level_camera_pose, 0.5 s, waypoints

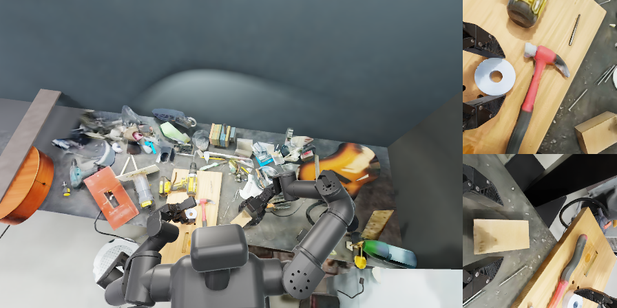R 69 1252 236, -47 79 -39, -64 0 77, 84. L -214 1263 256, 34 93 16, 42 0 -91, 63. Camera 1308, 0 90 44, 100 0 0
R517813309453579461436500577084 L446816314534593516542500409063

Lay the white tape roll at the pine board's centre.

R514822307454579459434501575084 L446816314534593516542500409042
